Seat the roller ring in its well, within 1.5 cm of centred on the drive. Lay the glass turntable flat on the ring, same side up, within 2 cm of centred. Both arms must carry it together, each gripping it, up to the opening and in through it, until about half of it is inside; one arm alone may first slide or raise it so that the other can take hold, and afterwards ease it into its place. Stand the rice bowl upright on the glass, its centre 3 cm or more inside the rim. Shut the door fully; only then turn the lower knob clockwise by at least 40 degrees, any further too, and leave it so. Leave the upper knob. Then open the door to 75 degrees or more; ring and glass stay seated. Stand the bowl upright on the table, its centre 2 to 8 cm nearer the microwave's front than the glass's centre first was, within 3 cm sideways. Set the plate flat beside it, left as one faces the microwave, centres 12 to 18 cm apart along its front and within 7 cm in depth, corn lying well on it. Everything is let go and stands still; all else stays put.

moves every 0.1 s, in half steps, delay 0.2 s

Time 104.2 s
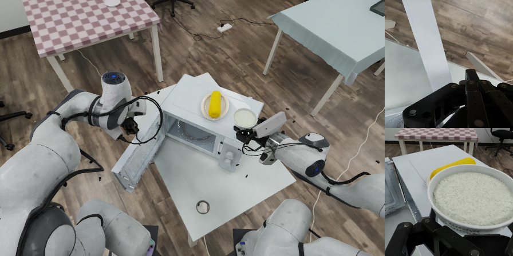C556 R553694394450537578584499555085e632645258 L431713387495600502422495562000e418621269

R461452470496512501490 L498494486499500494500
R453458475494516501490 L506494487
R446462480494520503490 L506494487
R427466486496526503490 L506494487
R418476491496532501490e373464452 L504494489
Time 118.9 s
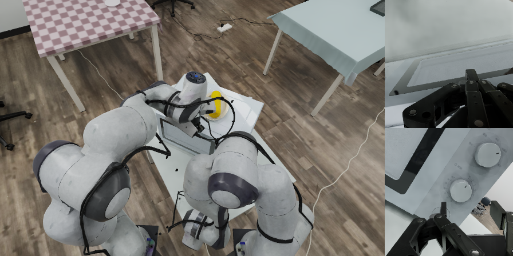C556 R543754361546500589573442463062e530637316 L502722395496600501421496561000e443616299

L516498512496498490500
L516498512498498490500
L516498512499498492500
L516498512499498492500
L514498512499500492500
L514498512499500492500
L512498514499500492500
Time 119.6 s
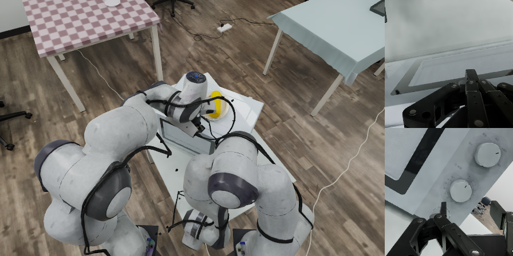C556 R543754361546500589573443463062e530637316 L502722395497600500421497561000e444616299

L512498514499500494500
L508498515
L508498515
L508498515
R507498517 L508498515
R512498535 L508498515
R516498550 L508498515
R516500562 L508498515
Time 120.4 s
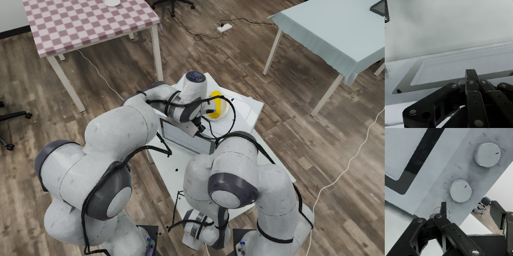C556 R543753361546500589573443462062e530637316 L503722395498600499420498560000e444616299

R516504562 L508498515
R515508556 L508498515
R514510546494498499500 L508498515
R511510541494498499500 L508498515
R508510537493496497500 L508498515
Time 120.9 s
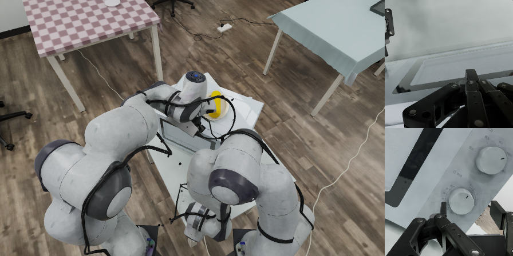C556 R546752369547497588573444460062e532637318 L503722395498600499420498560000e444616299

R508512535491496497500 L508498515
R505512530491496497500 L508498515
R504512524492496499500 L508498515
R501510520492496499460 L508498515
R501510518492496499460 L508498515
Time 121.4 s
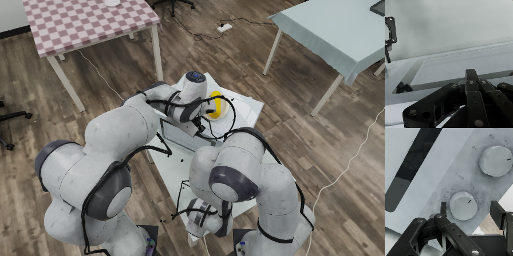C556 R548752372547497588572444459062e533637319 L503722395498600499420498560000e444616299

R501510518492496499460 L508498515
R505506517493498497460 L508498515
R511502516495500497462 L508498515
R511502516495500497462 L508498515
R511502516495500497462 L508498515
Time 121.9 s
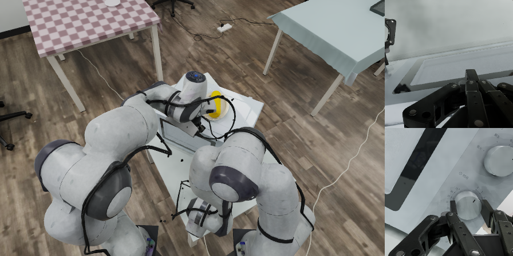C556 R546753372546499589573444461038e533637319 L503722395498600499420498560000e444616299

R511502516 L508498515
R511502516 L508498515
R511502516 L508498515
R511502516 L508498515
R511502516513498528490 L508498515
R511502516530498562490 L508498515
R511502516545498590490 L508498515
R509502517551498603490 L508498515
R509502517554498607490 L508498515
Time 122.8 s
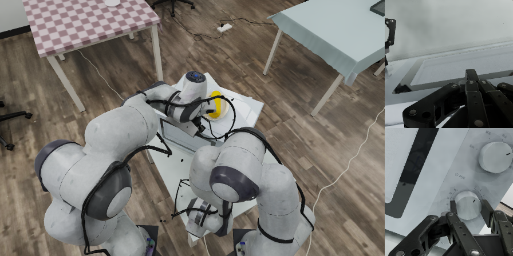C556 R546753372546499589584467456038e534636319 L503722395498600499420498560000e444616299

R509504517554498609490 L508498515
R507504517546498594490 L508498515
R507504517539498579490 L508498515
R507504517524498551490 L505476507
R507502517513498528490 L500454500
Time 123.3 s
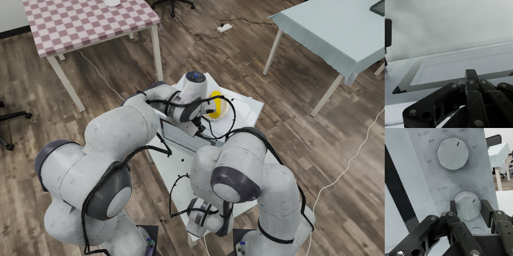C556 R547753372546499589582537457038e534636318 L503722395498600499420498560000e444616299

R505502517507498515519 L503442504
R505502517504498510519 L503434508501502494500
R496502501501498508519 L511444518503502493500
R489504484501498506513 L517456528505502493500
R482504466 L520466535505502493500
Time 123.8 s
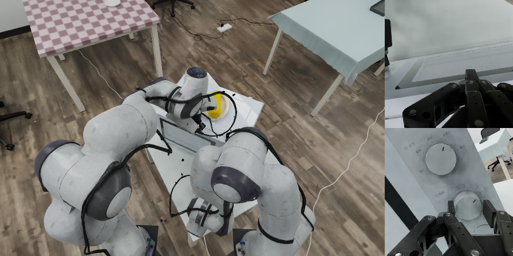C556 R547753373547499589578548460057e534636318 L503717395496600497420499560000e444617299

R480504465 L517476530503502493500
R481504458 L508498515
R485502456 L503510506
R484502454 L498514502
R485502456 L498512500
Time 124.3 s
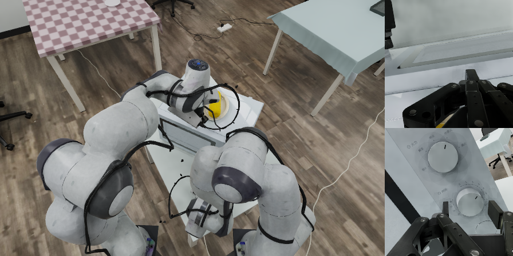C556 R545753371545500589577549460057e534635318 L506713400499600501420498559000e445617300

R485500458 L496508501
R487500459 L496508499
R487500459 L496506499
R488500463 L496506499
R491500469 L496504499
